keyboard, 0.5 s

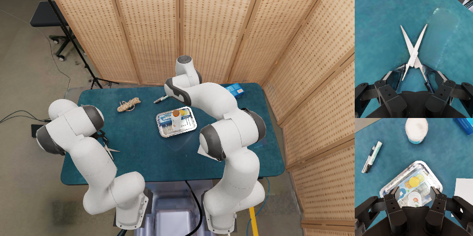R 24 998 667, 0 100 0, 92 0 -38, 60. L -516 1186 427, 42 87 -27, -54 0 -84, 82. Camera 1203, -1 88 47, 100 1 0

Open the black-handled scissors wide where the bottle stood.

L> a5 r33 w4
